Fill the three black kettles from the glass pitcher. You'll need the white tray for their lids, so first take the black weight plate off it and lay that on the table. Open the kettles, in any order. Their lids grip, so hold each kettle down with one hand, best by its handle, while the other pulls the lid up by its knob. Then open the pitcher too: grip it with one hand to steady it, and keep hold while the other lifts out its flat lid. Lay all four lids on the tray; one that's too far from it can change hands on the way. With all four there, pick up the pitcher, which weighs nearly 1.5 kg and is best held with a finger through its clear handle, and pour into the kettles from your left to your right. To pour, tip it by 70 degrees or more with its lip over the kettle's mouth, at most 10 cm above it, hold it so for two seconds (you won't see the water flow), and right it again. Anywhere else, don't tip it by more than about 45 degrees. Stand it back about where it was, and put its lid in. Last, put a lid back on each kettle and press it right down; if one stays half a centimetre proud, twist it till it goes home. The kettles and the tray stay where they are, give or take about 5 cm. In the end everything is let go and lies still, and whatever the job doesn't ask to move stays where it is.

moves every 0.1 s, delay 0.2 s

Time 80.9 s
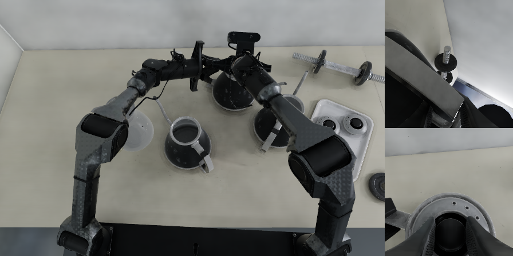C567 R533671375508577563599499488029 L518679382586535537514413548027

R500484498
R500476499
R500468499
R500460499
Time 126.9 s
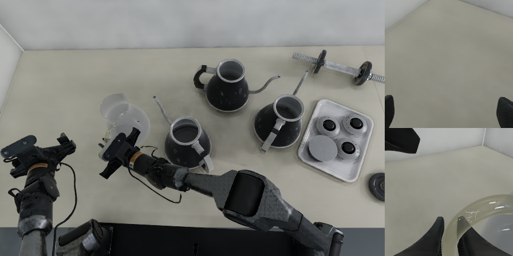C567 R427685316419532549551499586013 L391673312461557572588499548098

R501483500
R500483500
R500482500
R500482500
R500482500
R501480497
R502478493500499503490
R506473485499498503490
R509465478497498504490
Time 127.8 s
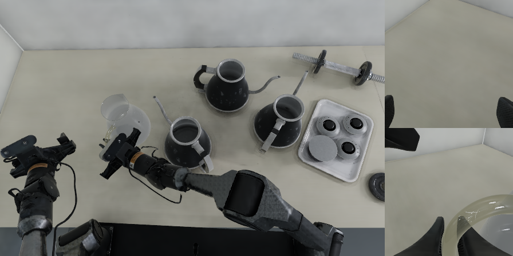C567 R427686315419533549551499586013 L391673312461557572588499548098

R511451468497497506490
R512434461497496509490
R508431470498497511490
R506429477499498512490
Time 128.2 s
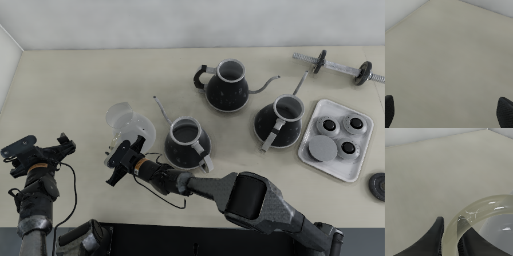C567 R431691308420540545549501587013 L391673312461557572588499548098

R509427478499498512490
R515428473498498511490
R519434468496497510490
R521446464495497508490
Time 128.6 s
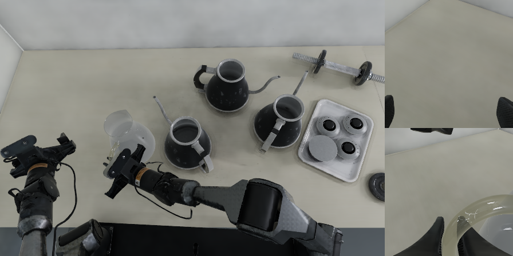C567 R434681299417538541547506588013 L391673312461557572588499548098

R521467462495496504490
R518498464494496499490
R518532469492497491490
R519557472489498485490
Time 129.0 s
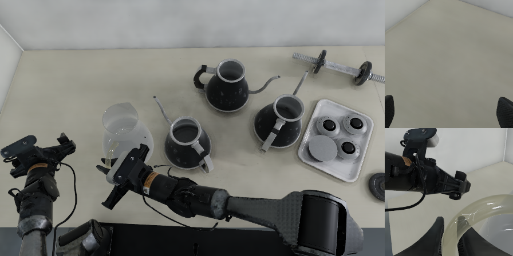C567 R443644285409520537540516590013 L391673312461557572588499548098

R509571483489499483490
R497572491492499483490
R499562488493499485490
R510551484493499486490
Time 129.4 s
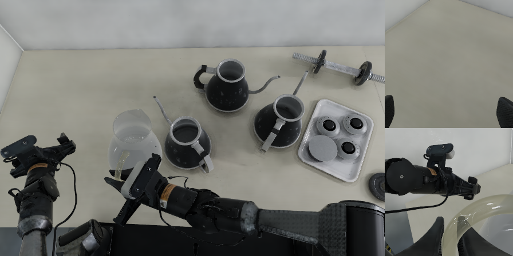C567 R450646279409525534540521589013 L391673312461557572588499548098

R520544480493498486490
R523543479492498486490
R524544482491497485490
R524546484490497484490
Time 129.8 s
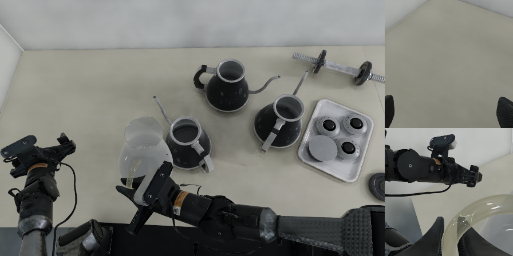C567 R461641273409527532539526588013 L391673312461557572588499548098

R523548485489496482490
R519547487488494483490
R515544488487492484490
R505542492486492484490
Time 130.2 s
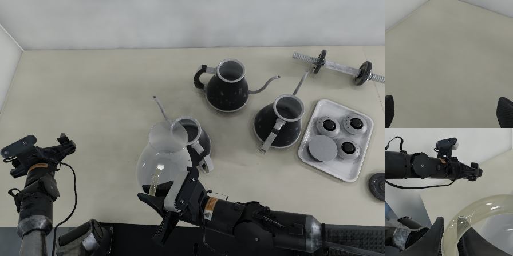C567 R473637269408528528536532587013 L391673312461557572588499548098

R493548495488492486490
R486552497487491486490
R482551497488491489490
R479547503482491492490
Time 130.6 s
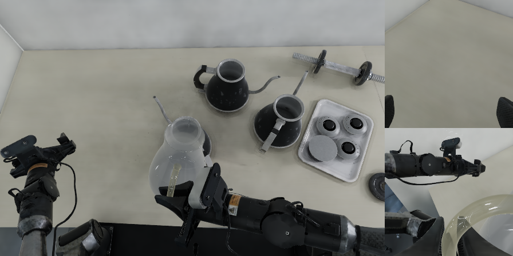C567 R481634269407530523534537587013 L391673312461557572588499548098

R476542507476490495490
R473538506470489496490
R469537502466486497490
R466531494461484498490
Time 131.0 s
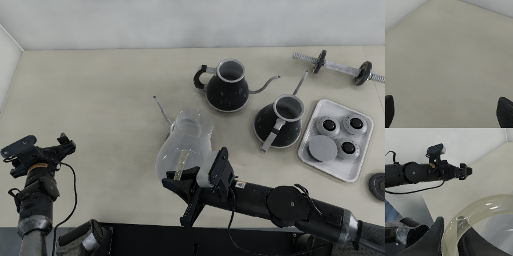C567 R484634280409529529540544581013 L391673312461557572588499548098

R466525488459482499490
R467520487457483499490
R468517488456483499490
R470517493454485500490
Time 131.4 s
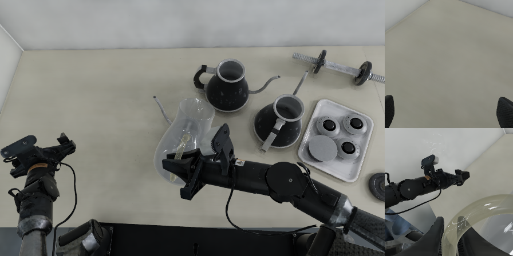C567 R482628285406527521534564569013 L391673312461557572588499548098

R472518498452486500490
R473520501451487500490
R473520503449487500490
R474520505449488501490
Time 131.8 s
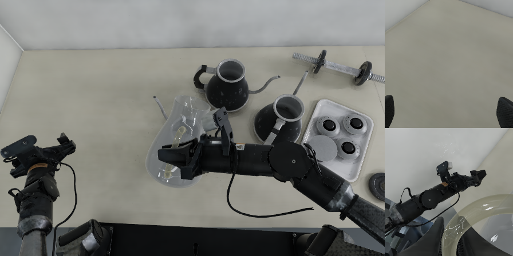C567 R482622288404525514528578556012 L391673312461557572588499548098

R475519507450488502490
R475523503453487502490
R474526500456487501490
R474530497460487500490
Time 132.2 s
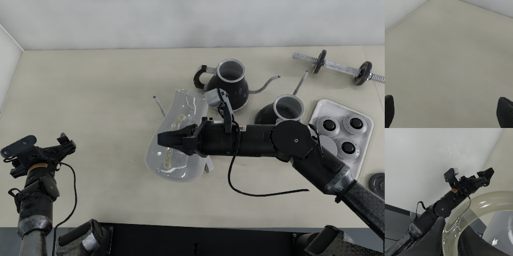C567 R482617293403523510525588540011 L391673312461557572588499548098

R474532495463487500490
R474534493465487500490
R474535493466487499490
R474535493466487499490
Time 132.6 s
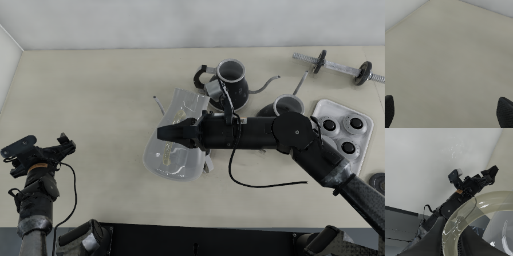C567 R482615294403522509524590535011 L391673312461557572588499548098

R474535493466487500490
R476534493468488499490
R480531492472489499490
R484525492477490499490
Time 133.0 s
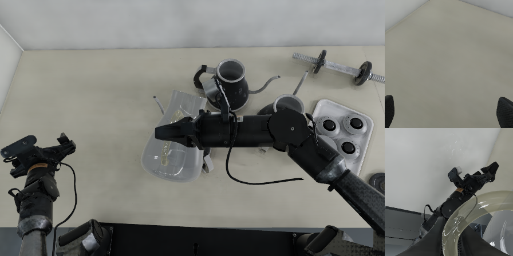C567 R479619295403523504523594525011 L391673312461557572588499548098

R487520492482491500490
R491515492486493500490
R495510492491494500490
R498506492495495500490
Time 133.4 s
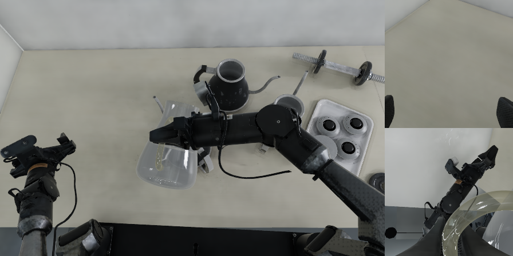C567 R476623294403523497522597513011 L391673312461557572588499548098

R499503493497496500490
R500502496498498500490
R500501498
hold
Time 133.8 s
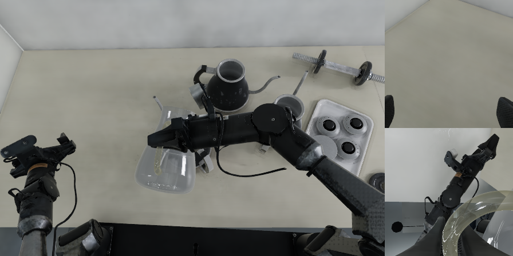C567 R476624293403522493521597511011 L391673312461557572588499548098

hold
hold
hold
hold
hold
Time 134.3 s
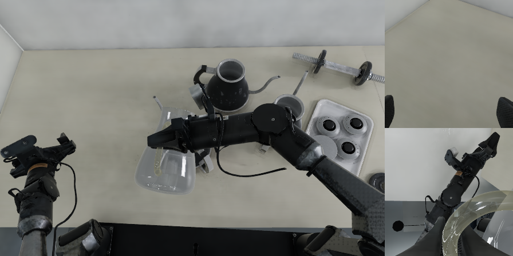C567 R476624293403522493521597511011 L391673312461557572588499548098

hold
hold
hold
hold
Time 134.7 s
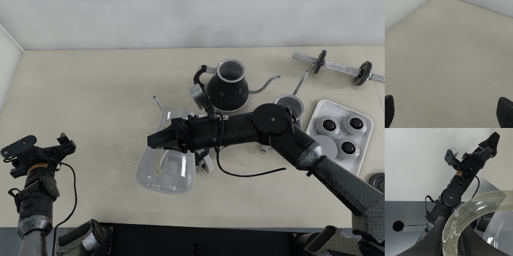C567 R476624293403522493521597511011 L391673312461557572588499548098

hold
hold
hold
hold
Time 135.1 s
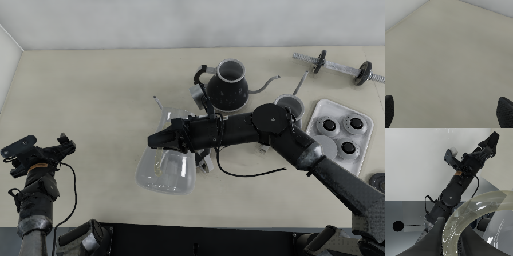C567 R476624293403522493521597511011 L391673312461557572588499548098

hold
hold
hold
hold
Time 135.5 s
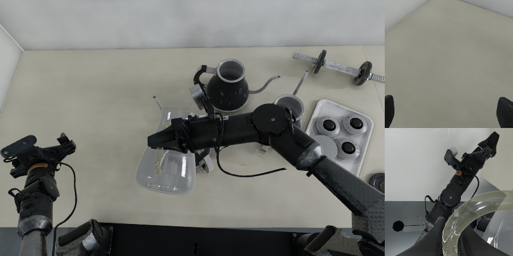C567 R476624293403522493521597511011 L391673312461557572588499548098

hold
hold
hold
hold
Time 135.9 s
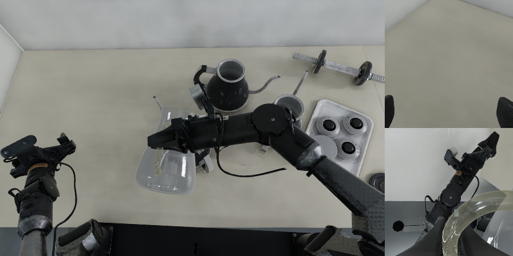C567 R476624293403522493521597511011 L391673312461557572588499548098

R500501499
R500502498502500499490
R500505495506500499490
R499507492510499498490
R499511486516498497490
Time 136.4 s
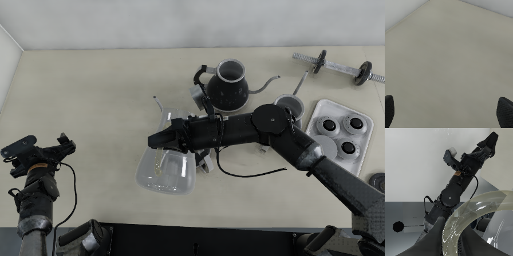C567 R476625293403523494522597510011 L391673312461557572588499548098

R500512483520498497490
R501515480524498496490
R502517480527497496490
R502519481530497496490
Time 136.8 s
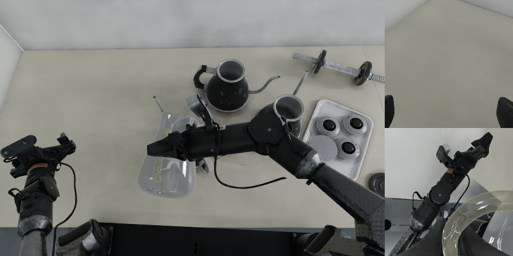C567 R475630288404527496526594524011 L391673312461557572588499548098

R502520482532497496490
R502519484533497496490
R503518485534496496490
R503515484535495496490
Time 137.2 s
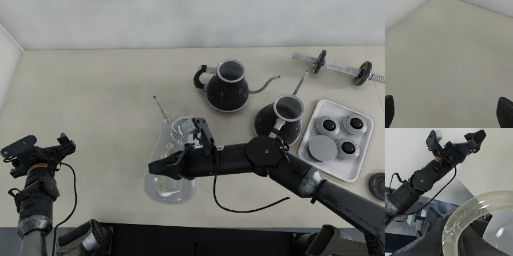C567 R475639281406533501530584545011 L391673312461557572588499548098

R503512482537495497490
R503507479538494497490
R503503476539493497490
R497493477535489500490
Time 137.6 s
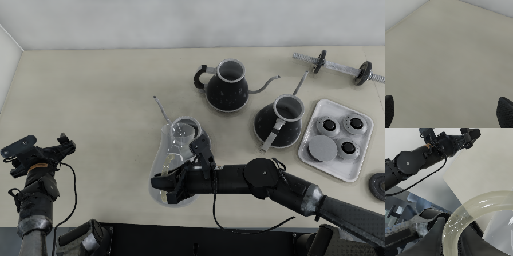C567 R475646276407537508533570563011 L391673312461557572588499548098

R490482479530486504490
R481459495524486510490
R474441510522486514490
R480434529524491513490
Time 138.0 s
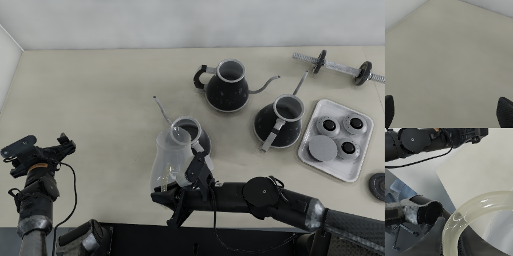C567 R474646270408537508529555578011 L391673312461557572588499548098

R491435543527496509490
R505455546529500503490
R512474545528502498490
R515487541526503496490
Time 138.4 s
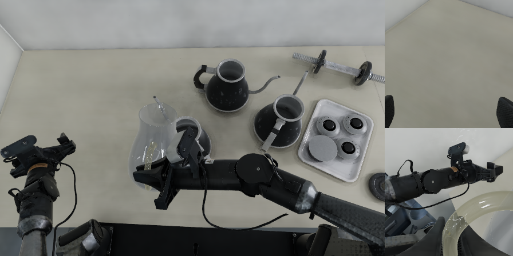C567 R469627285403523512523553582011 L391673312461557572588499548098

R510494526522500495490
R511495525521501495490
R513493529521502495490
R516490534522503495490
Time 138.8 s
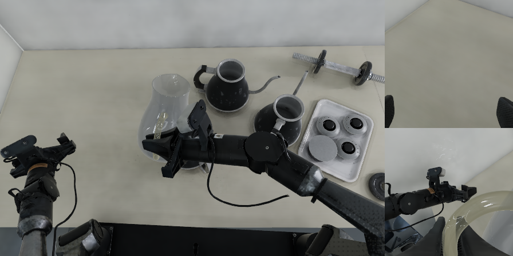C567 R473628296405525520530551580011 L391673312461557572588499548098

R513489528522502495490
R515492531522504494490
R516495533520504493490
R518497538519505493490
